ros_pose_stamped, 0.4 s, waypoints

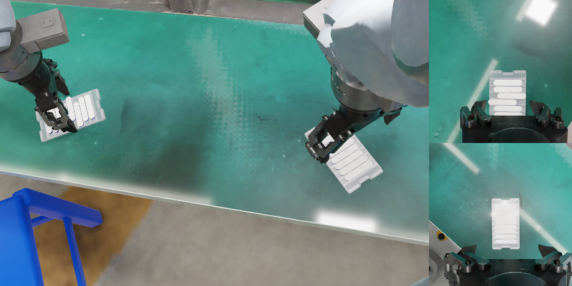R 446 -247 96, -1 0 -100, 57 -82 -1, 102. L 534 234 15, 0 0 -100, -94 -35 0, 76. Camera 153 -201 861, 35 19 -92, 7 -98 -17
right_pose: {position: {x: 0.4462, y: -0.2469, z: 0.0956}, orientation: {x: -0.955, y: -0.298, z: 0.003, w: 0.002}}
right_gripper: {position: 0.1018}
left_pose: {position: {x: 0.5343, y: 0.2339, z: 0.0153}, orientation: {x: -0.823, y: 0.568, z: 0.000, w: 0.000}}
left_gripper: {position: 0.0760}

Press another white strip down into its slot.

right_pose: {position: {x: 0.4479, y: -0.2462, z: 0.0985}, orientation: {x: -0.954, y: -0.299, z: 0.002, w: 0.001}}
right_gripper: {position: 0.1029}
left_pose: {position: {x: 0.5343, y: 0.2338, z: 0.0155}, orientation: {x: -0.823, y: 0.569, z: 0.000, w: 0.000}}
left_gripper: {position: 0.0742}
